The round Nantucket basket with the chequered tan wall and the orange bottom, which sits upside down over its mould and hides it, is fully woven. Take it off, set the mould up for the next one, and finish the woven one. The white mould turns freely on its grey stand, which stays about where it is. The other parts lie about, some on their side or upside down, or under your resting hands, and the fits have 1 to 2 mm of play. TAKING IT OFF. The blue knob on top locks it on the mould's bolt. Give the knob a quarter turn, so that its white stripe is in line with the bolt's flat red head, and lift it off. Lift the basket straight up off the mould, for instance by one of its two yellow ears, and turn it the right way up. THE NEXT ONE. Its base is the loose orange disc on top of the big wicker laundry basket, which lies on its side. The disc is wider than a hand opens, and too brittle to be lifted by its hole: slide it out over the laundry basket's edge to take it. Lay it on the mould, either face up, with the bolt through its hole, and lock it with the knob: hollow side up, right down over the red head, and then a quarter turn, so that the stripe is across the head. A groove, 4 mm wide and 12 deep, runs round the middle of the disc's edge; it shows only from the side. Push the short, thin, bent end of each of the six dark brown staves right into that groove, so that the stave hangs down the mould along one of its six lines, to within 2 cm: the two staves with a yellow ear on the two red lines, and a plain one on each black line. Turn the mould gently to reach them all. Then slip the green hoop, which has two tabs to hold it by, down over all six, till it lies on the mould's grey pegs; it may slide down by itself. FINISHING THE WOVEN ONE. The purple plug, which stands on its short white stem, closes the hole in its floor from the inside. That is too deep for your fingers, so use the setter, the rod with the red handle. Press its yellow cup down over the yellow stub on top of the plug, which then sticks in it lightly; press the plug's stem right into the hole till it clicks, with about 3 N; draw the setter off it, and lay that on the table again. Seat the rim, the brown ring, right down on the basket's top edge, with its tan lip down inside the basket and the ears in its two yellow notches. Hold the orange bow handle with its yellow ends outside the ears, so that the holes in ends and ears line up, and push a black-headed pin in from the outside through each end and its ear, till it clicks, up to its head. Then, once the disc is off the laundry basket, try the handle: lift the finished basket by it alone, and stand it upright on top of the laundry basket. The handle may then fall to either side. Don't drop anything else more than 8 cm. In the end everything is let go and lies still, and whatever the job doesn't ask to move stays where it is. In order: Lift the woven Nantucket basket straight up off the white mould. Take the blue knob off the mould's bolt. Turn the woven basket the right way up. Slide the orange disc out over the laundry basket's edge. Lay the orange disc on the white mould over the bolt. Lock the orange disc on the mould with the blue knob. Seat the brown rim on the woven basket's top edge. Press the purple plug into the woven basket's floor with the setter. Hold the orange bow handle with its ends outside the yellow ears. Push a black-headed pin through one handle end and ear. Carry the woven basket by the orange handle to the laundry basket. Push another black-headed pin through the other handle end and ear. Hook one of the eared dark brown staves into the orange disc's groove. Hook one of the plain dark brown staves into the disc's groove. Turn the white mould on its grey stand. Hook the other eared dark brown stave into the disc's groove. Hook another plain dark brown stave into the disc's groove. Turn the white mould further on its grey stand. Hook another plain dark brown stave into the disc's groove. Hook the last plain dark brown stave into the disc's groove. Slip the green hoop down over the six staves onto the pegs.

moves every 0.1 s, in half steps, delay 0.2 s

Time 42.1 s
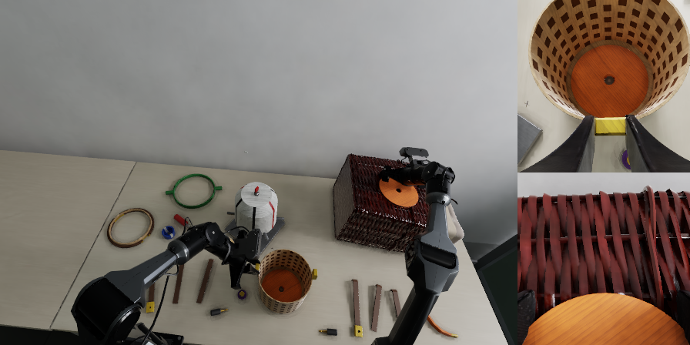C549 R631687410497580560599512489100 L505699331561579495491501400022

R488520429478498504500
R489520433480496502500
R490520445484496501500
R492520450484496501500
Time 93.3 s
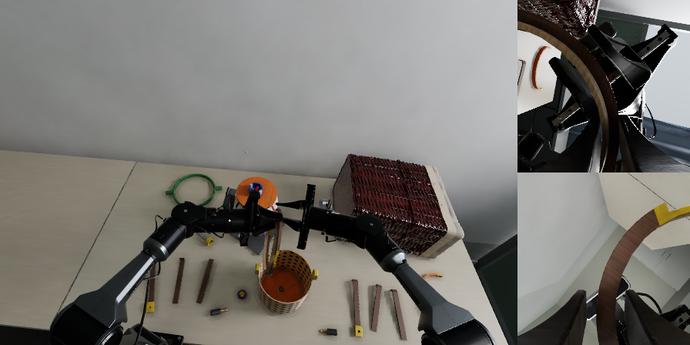C549 R518653352408518536482562424027 L519645338597519516515403521013

R504498498
R504498498
R504502496
R504502496
R502502494
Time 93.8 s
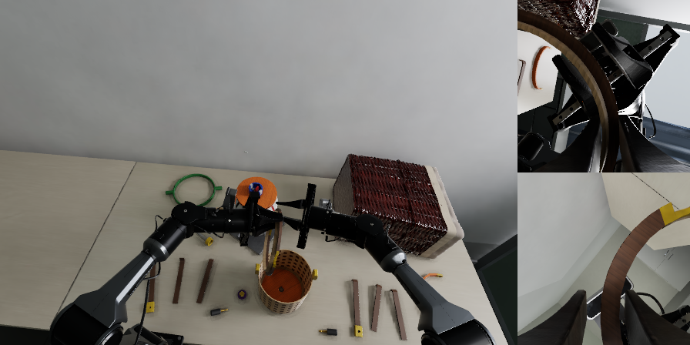C549 R518653352408517536481563425027 L519645338597519516515403521013

R502502494
R502502496
hold
hold
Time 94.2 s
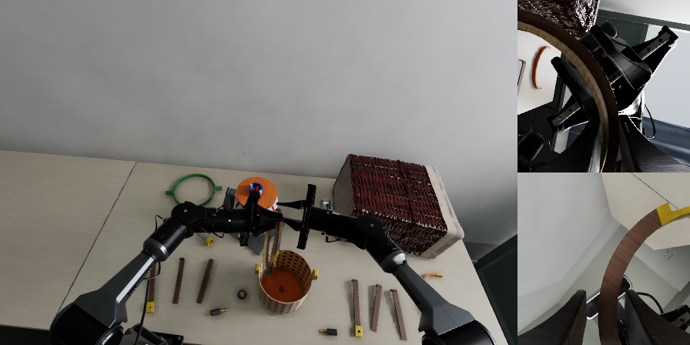C549 R519653352408517536481563424027 L519645338597519516515403521013

hold
R500500500500500500474
R500500500500500500474
R500500502500500500488
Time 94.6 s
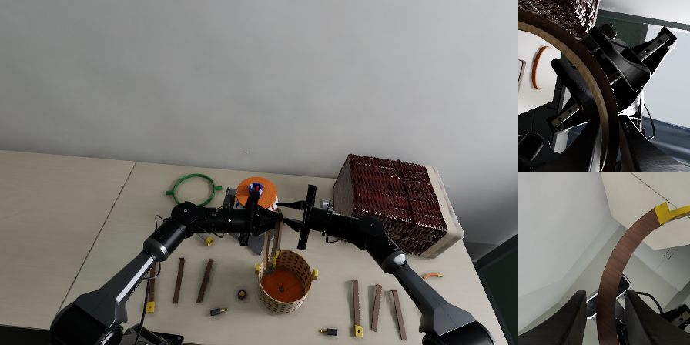C549 R519653351408517536481563424020 L519645338597519516515403521013

R500500500500500500488
R500500500500500500488
hold
L500500500500500500514
L500500500500500500514
L492498499500500500511
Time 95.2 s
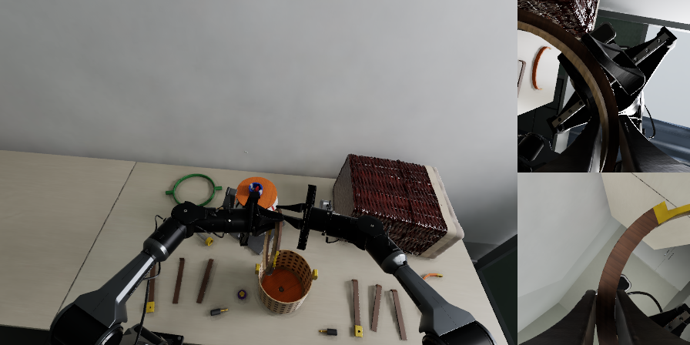C549 R519653351408516536481563424013 L519645338597519516515403521014

L482498497
L462498499
L446504502498498504500
L438532525493494513500
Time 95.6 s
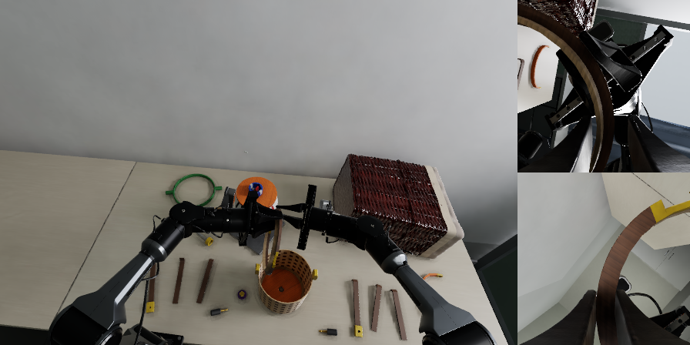C549 R519653351408516537481563425013 L517643338597518516514403521026

L437556545490490521500
L436590573484484531505
L435612593479480538505
R491506491506496494490 L428622604477480540505
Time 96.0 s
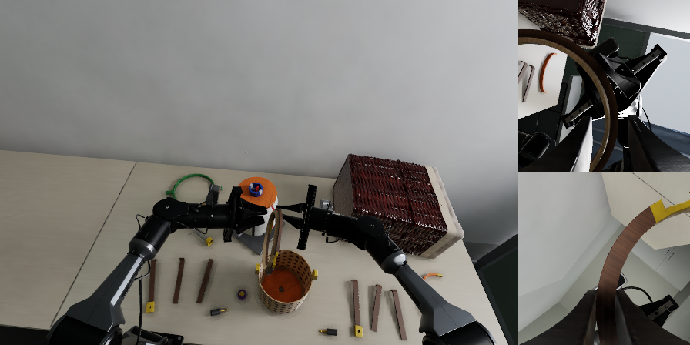C549 R519653351408516537481563425013 L507646342595523519518405524027

R485512483513490487490 L422622603477480540500
R471522464528478472490 L413622597475482538500
R462530449541468461490 L407622590475482536500
R459534439552460454490 L402622582473484536505
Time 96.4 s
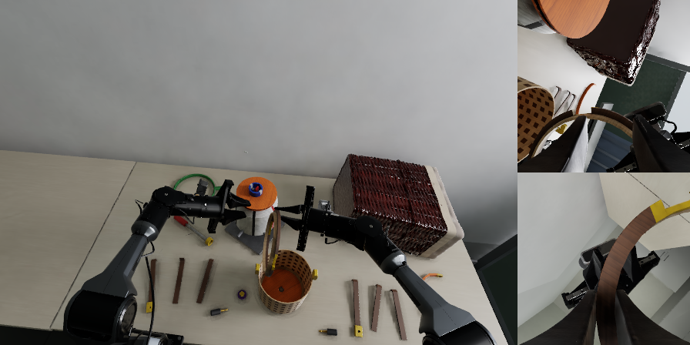C549 R517654350408519534486566426013 L496663358586545526533414538033

R461534437560456451490 L398620576473484536505
R465534439564454451490 L393620571473486536505
R471534440566452453490 L389620567473486534500
R478532446567452455490 L384620559475488534500
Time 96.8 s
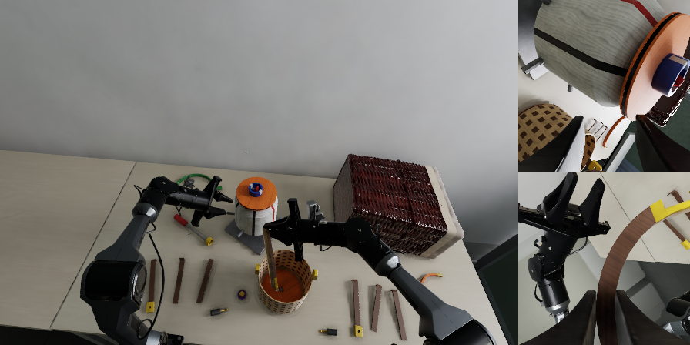C549 R511661340409535521519583447013 L480681373573564526544428553038

R484532449567450455490 L382620556475488534500
R490530453567450457490 L380620550475490534500
R494530454567448457490 L379620546474490532500
R500532456565446459490 L379620540474490532500
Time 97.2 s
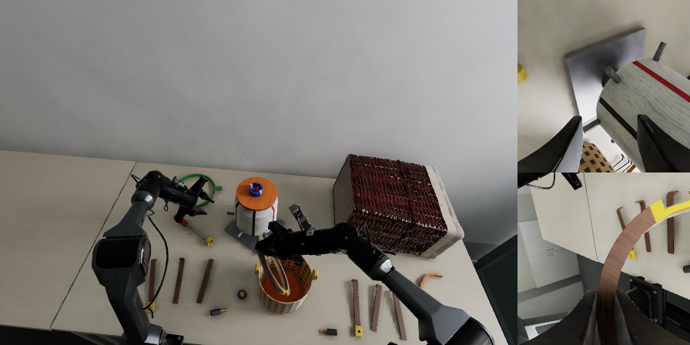C549 R506667330415552511551585487013 L462699384558579521552444565039

R505532459565446459490 L378620536476492532500
R513534463565444459490 L380618532478492532500
R517536467563442457490 L386612527478494532500
R526542468561442457490 L409590517484494525500
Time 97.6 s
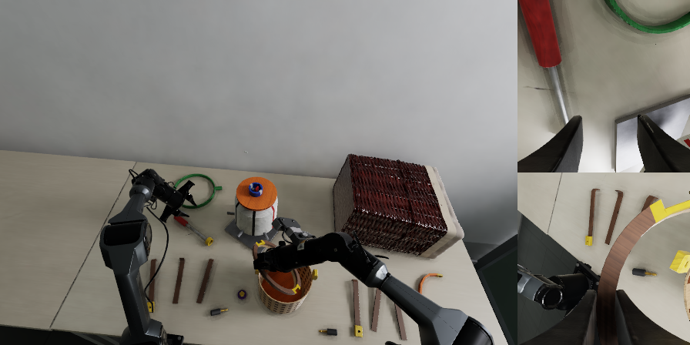C549 R506674322427568506566568532013 L443718392543589513556462574039

R532548469559440455490 L433568509487496519500
R542556471552440454490 L460540501493498513500
R550564470548440452490 L478522500494500506500
R550562476539450457490 L490514497
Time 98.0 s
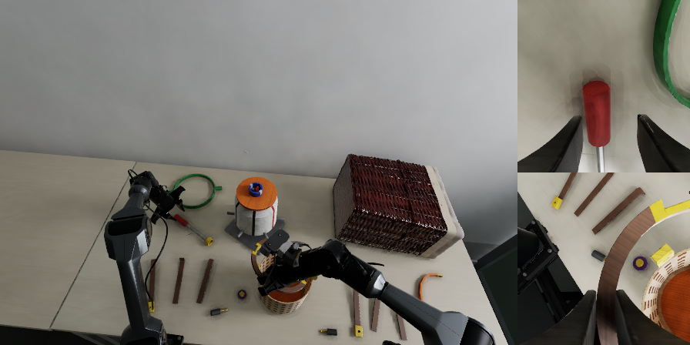C549 R509681316442581508560536571013 L430731395531595507557475578039

R545558482531458465490 L492512497
R527540492520474478490 L491512493
R514526497513486489490 L493512493
R504510504508494497490 L494510494
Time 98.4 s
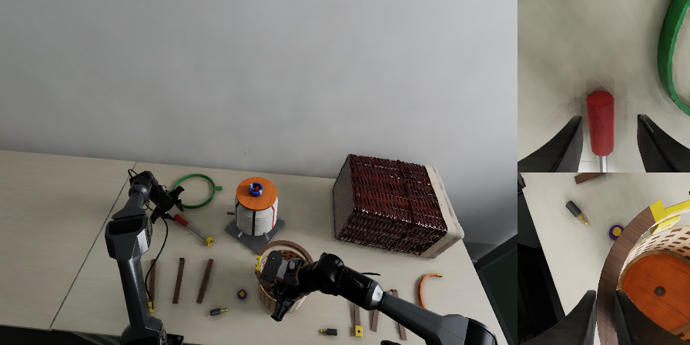C549 R517692311459591511543509590013 L429732396530595507557476578039

R500502506506496500490 L496508496
R498498506506498502490 L498506496
R498496506
R498496506
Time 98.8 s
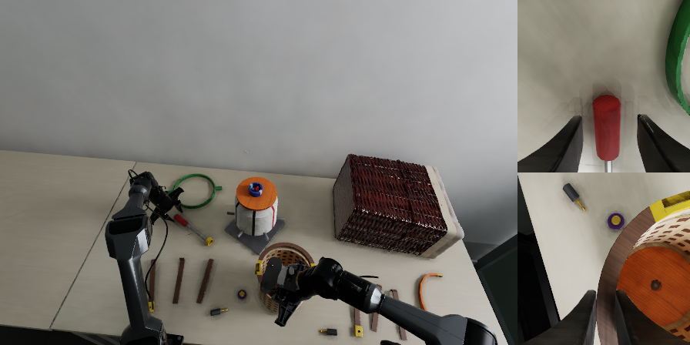C549 R518695310462592511539505592013 L428733395529595506558478578039

R498496506
R498496504
hold
hold
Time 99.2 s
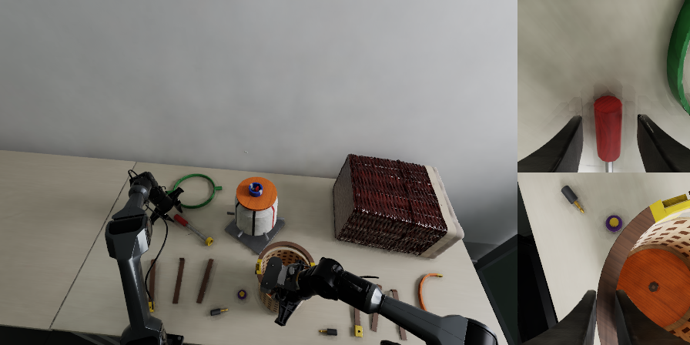C549 R518694311461591512539504592013 L428733395529595506558478579039

hold
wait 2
R500502504502502498490
R500504506
R498504506
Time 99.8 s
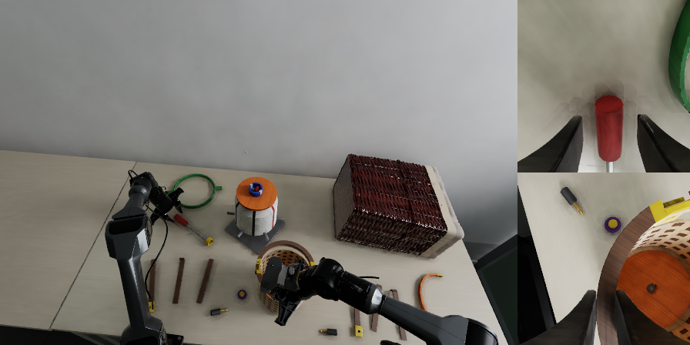C549 R518694311461591513538503592013 L428733395529595505558478579039

R498502504
R498506502
R498508502
R498514502
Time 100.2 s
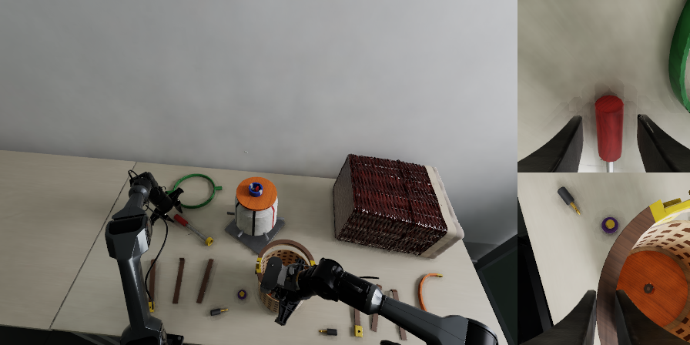C549 R518694311462591515538501592013 L428733395529595505558478579039

R500520502
R500520500
R500522500
R498524500
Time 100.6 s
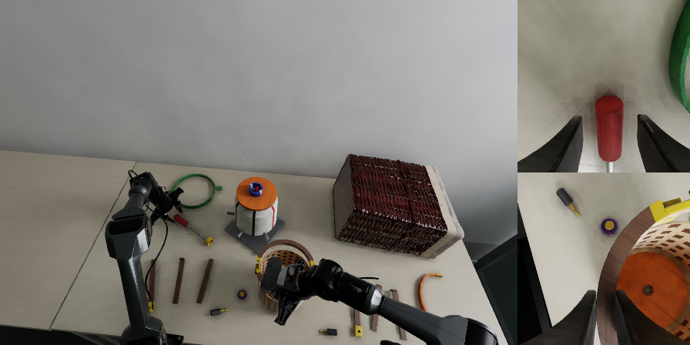C549 R518695312461591515539501592013 L428733395529595505558478579039

R498524500
R498526500
R500500500500500500490
R500500500
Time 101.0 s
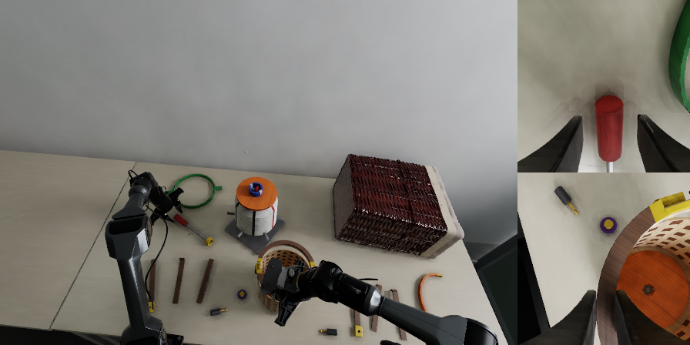C549 R518696312461591516539501592013 L428733395529595505558478579039

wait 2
R500500500
R502496502496500500490
R502494502
R502492502496498498490
R500492502
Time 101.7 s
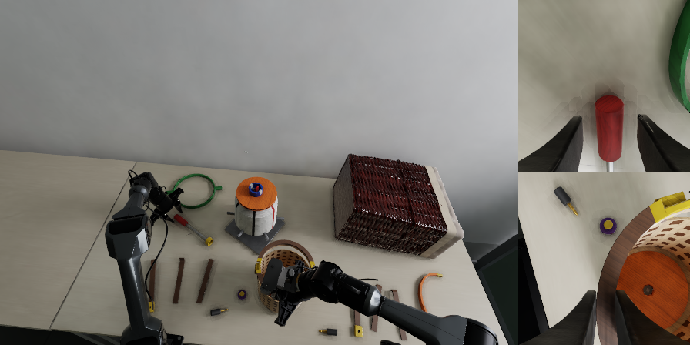C549 R518697312461591516539501592013 L428733395529595505558478579039

R498494500
R498498500
R498502500
R498508500
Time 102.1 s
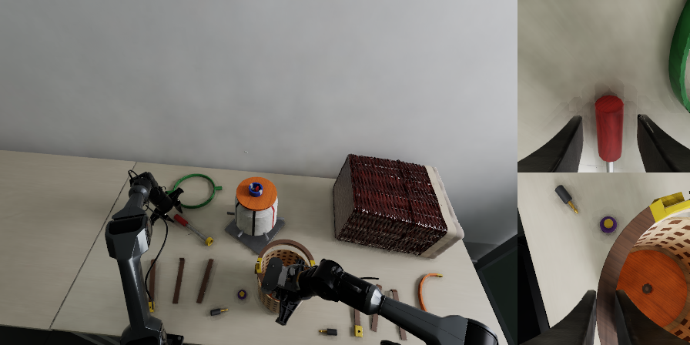C549 R519696312461591515538501593013 L428733395529595505558478579039

R498516502
R498516502
R498520502
R500522500
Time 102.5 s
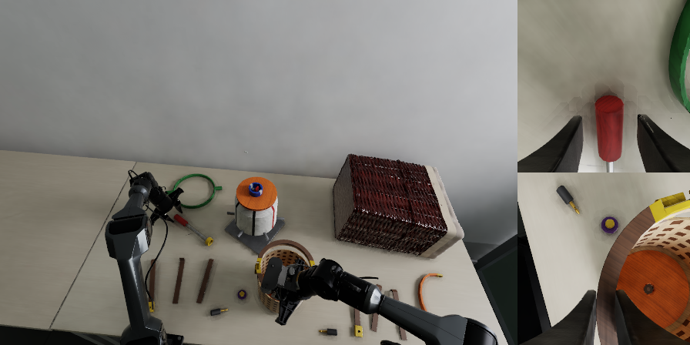C549 R518696312461591514538502593013 L428733395529595505558478579039

R500524500
R500500500
R500500500500500500490
hold
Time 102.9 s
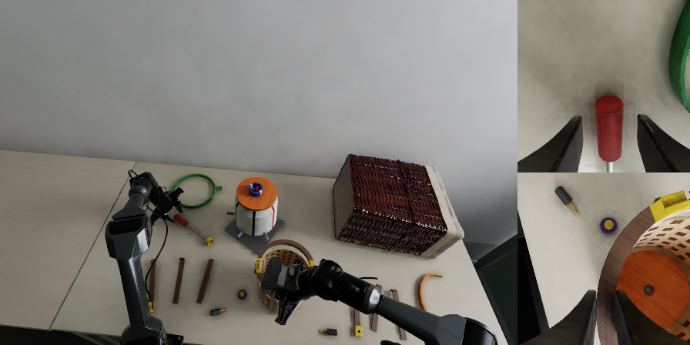C549 R518697312460591515538502592013 L428733395529595505558478579039

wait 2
R498500500
R498496502498502500490
R498494502
R498492502498504502490
R498496500
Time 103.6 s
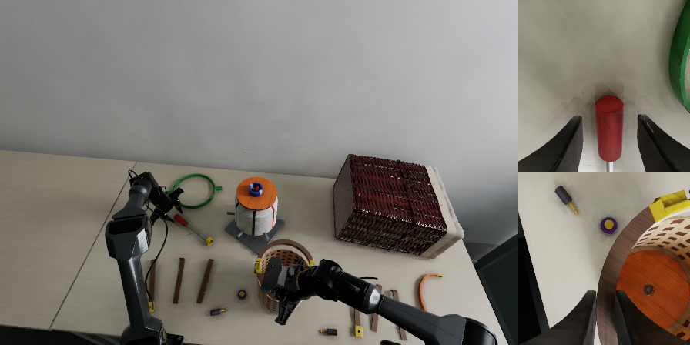C549 R518696312460591515538502593013 L428733395529595505558478579039

hold
R498500500
R498502500
R498508500
R498514502
R498514502
R498518500
R498522500
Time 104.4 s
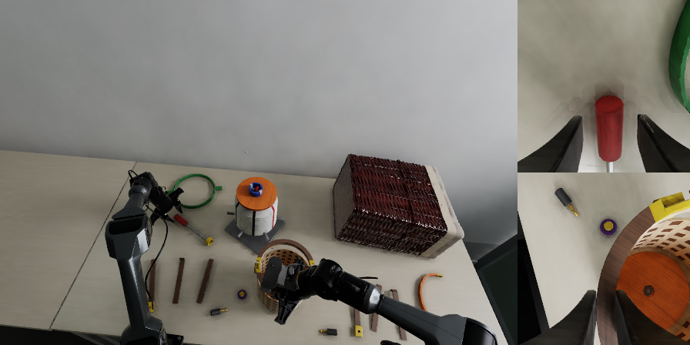C549 R518696312460590515538502592013 L428733395529595505558478579039

R500500500500500500490
R500500500
hold
hold
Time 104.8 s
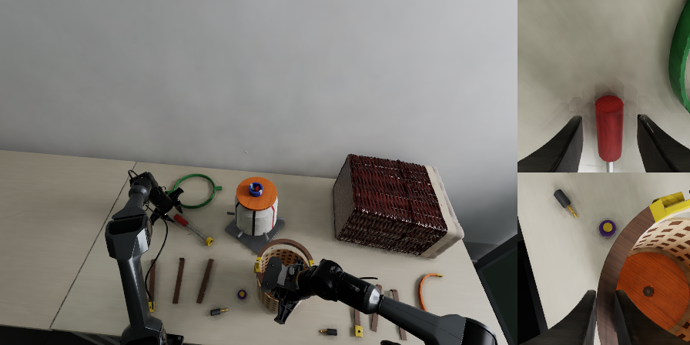C549 R518697313459590515539502592013 L428733395529595505558478579039

R500498500
R500496500498502500490
R498494500496502500490
R498492500
R498494500
hold
R500502500
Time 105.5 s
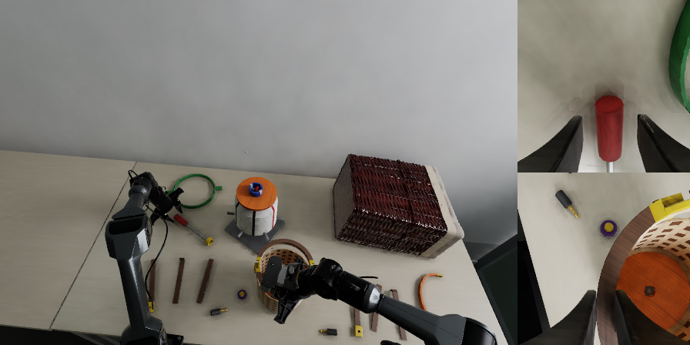C549 R518696312459590515539503592013 L428733395529595505558478579039

R498504502
R498510502
R498514502
R498514502
R500518500
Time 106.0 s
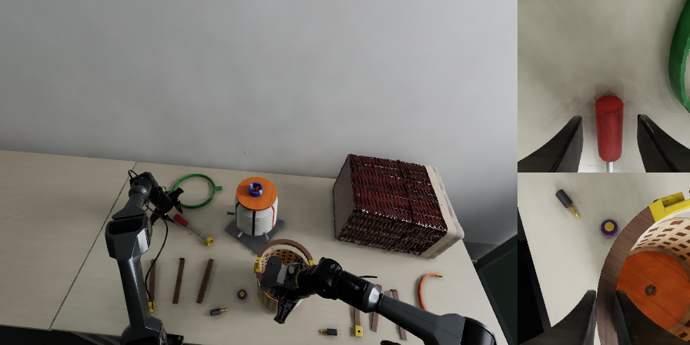C549 R518696312460590514539503592013 L428733395529595505558478579039

R500522500
R500500500
R500500500
hold
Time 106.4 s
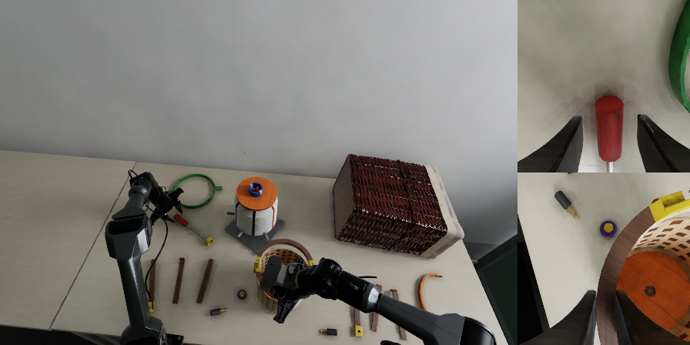C549 R517697313459590515540503592013 L428733395529595505558478579039

hold
R500500500
R500496500
R500494500
R500492502498500502490
R500494502
R498496502
